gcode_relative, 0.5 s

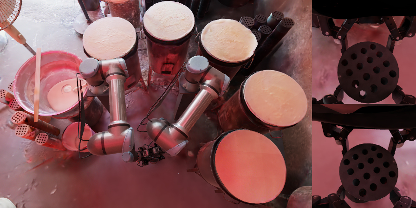R -403 -53 294, -11 41 -90, 97 26 0, 81. L -422 16 295, 10 -40 -91, -97 -26 1, 84. Camera -571 -51 1834, 37 -1 -93, -3 -100 0

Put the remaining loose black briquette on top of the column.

T1 G91 G1 X-4.5 Y-4.3 Z-2.6 A0.0 B0.0 C0.0 S60.2
T2 G91 G1 X-4.2 Y-4.0 Z-3.2 A-0.1 B0.0 C-0.2 S59.6
